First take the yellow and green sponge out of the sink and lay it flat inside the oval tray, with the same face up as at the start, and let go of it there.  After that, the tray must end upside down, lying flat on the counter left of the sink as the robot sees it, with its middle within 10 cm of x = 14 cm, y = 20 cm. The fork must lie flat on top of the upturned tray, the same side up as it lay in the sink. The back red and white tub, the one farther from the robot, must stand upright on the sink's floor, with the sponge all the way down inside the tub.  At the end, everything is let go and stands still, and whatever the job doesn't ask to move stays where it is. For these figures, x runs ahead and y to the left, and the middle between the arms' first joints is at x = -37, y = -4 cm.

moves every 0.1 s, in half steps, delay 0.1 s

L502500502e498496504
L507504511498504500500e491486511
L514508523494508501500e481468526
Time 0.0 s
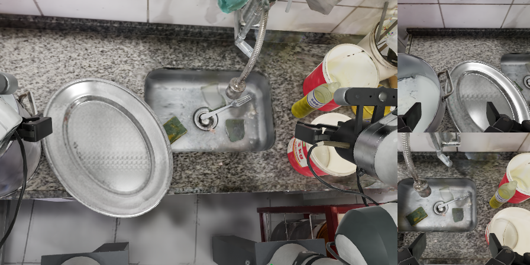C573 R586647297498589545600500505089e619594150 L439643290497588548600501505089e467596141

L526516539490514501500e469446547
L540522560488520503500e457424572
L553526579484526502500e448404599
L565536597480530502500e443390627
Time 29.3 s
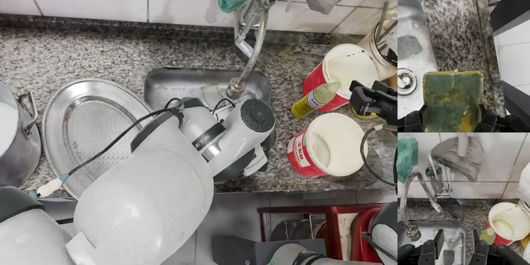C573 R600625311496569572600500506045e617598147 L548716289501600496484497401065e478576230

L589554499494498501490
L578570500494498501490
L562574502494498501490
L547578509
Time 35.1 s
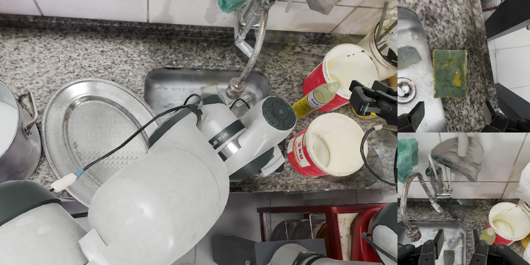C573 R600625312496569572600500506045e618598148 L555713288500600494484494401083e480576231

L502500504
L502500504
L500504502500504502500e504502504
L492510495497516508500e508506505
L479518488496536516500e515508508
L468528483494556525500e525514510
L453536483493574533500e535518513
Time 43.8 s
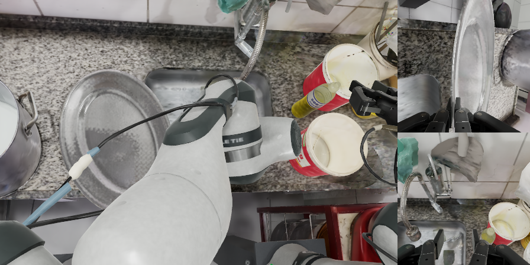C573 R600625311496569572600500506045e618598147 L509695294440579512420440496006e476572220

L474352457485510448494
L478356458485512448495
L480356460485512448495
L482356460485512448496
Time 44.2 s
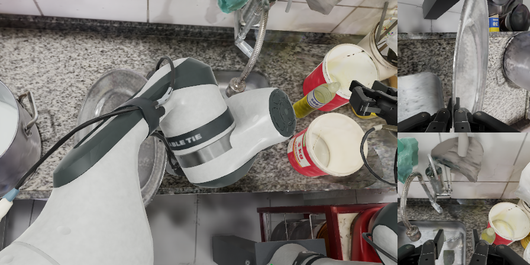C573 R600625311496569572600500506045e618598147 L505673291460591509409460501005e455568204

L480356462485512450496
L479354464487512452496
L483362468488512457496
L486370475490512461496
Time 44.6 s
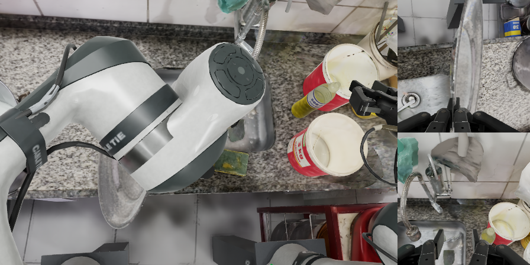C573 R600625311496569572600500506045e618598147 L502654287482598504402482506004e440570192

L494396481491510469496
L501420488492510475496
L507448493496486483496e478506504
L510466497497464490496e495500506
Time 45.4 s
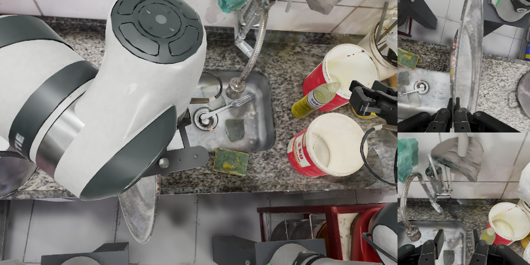C573 R600625311496569572600500506045e618598147 L499640284499600501405499469004e432573184

L512480503498352498496
L514480503498350496496
L514480503498350496496
L516480506498350496496
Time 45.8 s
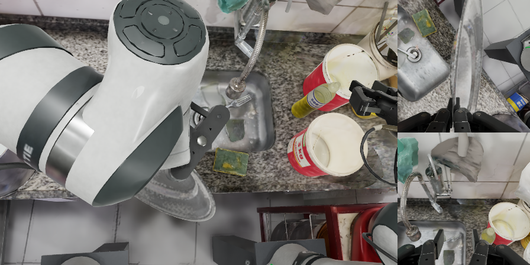C573 R600625311496569572600500506045e618598147 L498640284498600501452500412004e438573180

L516480506498350496496
L516478506499350494496
L516478506499372494496
L516476506499394494496
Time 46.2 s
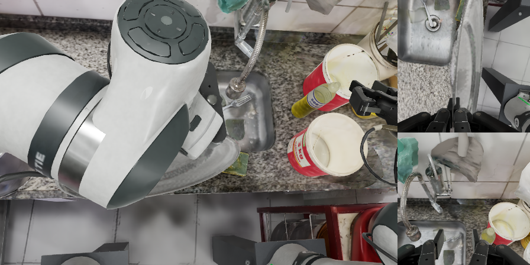C573 R600625311496569572600500506045e618598147 L498641284497600501525501403004e445572176

L518476506499432494496
L518474504499462494496
L520474504499482494496
L520474504497490494496
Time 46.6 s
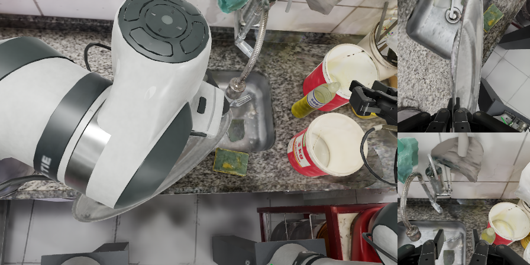C573 R600625311496569572600500506045e618598147 L498641284497600501557502418004e448572175

L520474504497494494496
L518474504497496494496
L516478504499498494496
L512486503
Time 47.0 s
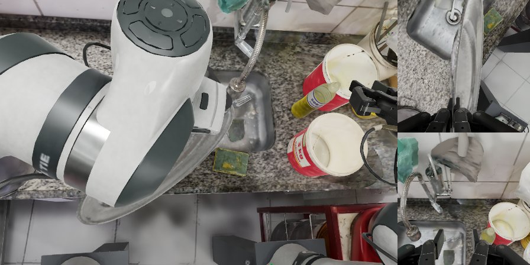C573 R600625311496569572600500506045e618598147 L499639284499600500559501419004e448572175

L506494503
hold
hold
hold
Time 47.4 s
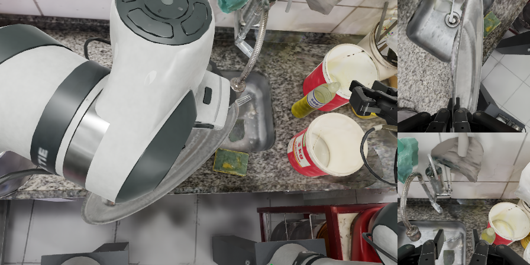C573 R600625311496569572600500506045e618598147 L500637285500600500559500420004e449572176

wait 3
L497502510502502502496
L496502522
L491504551505504509496
L486506581509504511496
L486506581511506513496
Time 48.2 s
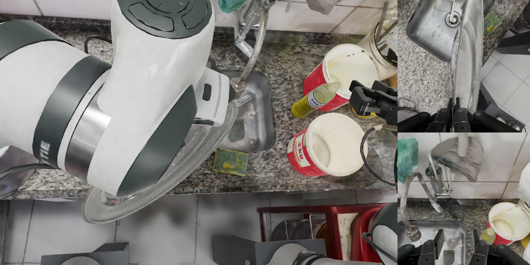C573 R600625311496569572600500506045e618598147 L500638286499600500560500420004e450571178

L487510595513506513496
L488510601513508515496
L485510613515508515496
L489506591513508513496
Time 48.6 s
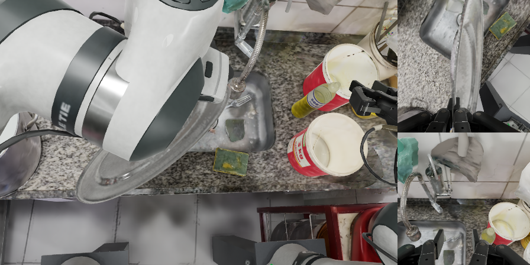C573 R600625311496569572600500506045e618598147 L498639297494600503560507420004e453569185

L489506593513508513496
L489506597515510515496
L485506609517510516496
L489504589513508513496
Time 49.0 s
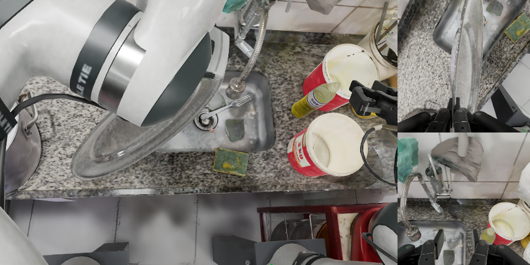C573 R600625311496569572600500506045e618598147 L496640309488599508558513420004e456568193

L487506591513508513496
L485506597515508515496
L479506609516508518496
L486504587515506513496
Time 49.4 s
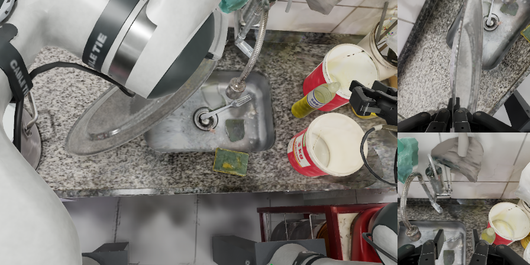C573 R600625311496569572600500506045e618598147 L494642321483598512556520420004e459567201

L481506589515506515496
L475506592516506518496
L466506601518504520496
L476504582515504515496
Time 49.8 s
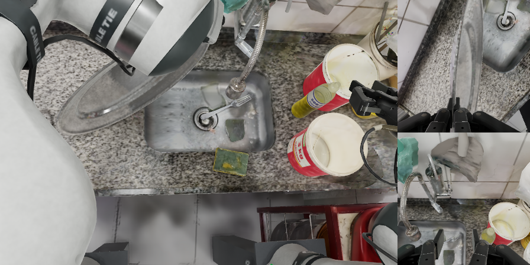C573 R600625311496569572600500506045e618598147 L490643332477596517554527420004e461568209

L470506581514504517496
L464506585516504520496
L453506594520504524496
L465504575516504518496
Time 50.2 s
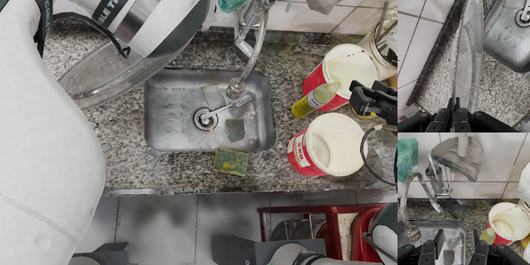C573 R600625311496569572600500506045e618598147 L484645342469593521552535422004e462569216

L461512575516504522496
L456516576518502524496
L452516576520502526496
L457534566525500531496
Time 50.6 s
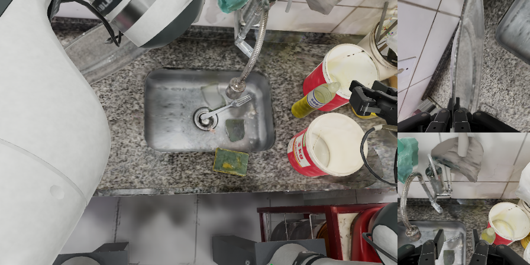C573 R599625311496569572600500506045e618598147 L477648351460588526550544425004e463570222

L463550553531498535496
L482568522533496537496
L503582492535496534496
L516568479528500525496
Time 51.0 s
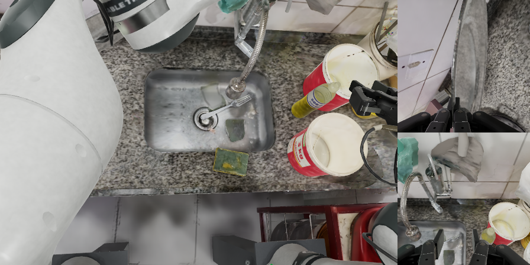C573 R599625311496569572600500506045e618598147 L470655357444576532546561435004e465572227

L529562467524502520496
L531564455521500516496
L525560452515500513496
L530570443509502511496
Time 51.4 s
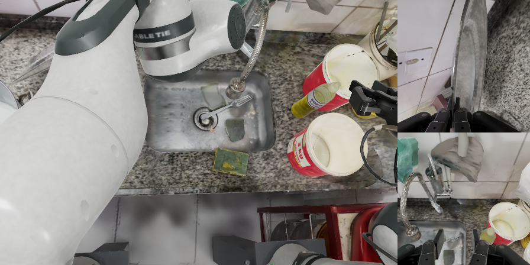C573 R599625311496569572600500506045e618598147 L473663354436566539542573446004e467573229

L534578435505504509496
L530576439501504506496
L533584433499506506496
L537596429496506504495
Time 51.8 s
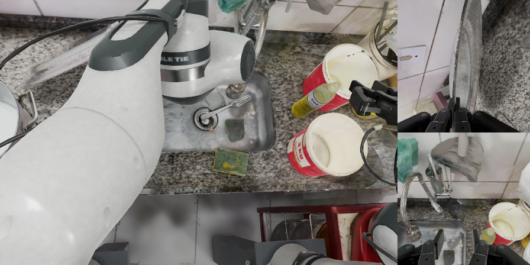C573 R599625311496569572600500506045e618598147 L478669348433561542540577451005e469573228

L535598429494506501495
L535610427492506501494
L533616429492506501494
L528614434492506501493
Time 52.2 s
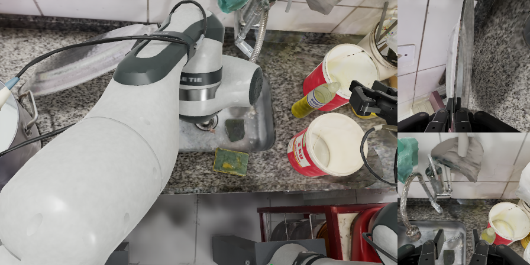C573 R599625311496569572600500506045e618598147 L483676341432560543540578452008e471573229

L526620436492506501492
L526624436492506501491
L524616442492506499489
L524618442492506499489
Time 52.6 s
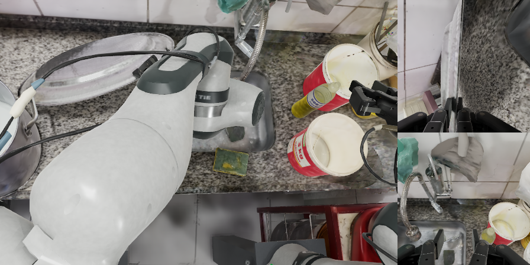C573 R599625311496569572600500506045e618598147 L488687335432560542539578452012e474575232

L524622444492506499487
L523614448492506499487
L523620450492508499486
L523624452492508499485
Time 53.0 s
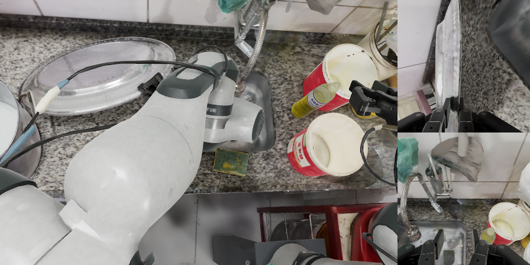C573 R599625311496569572600500506045e618598147 L491699330431560542539579452016e478578236

L520616456492508497484
L518622458492508497483
L520620464492508495490
L519616468490508495490
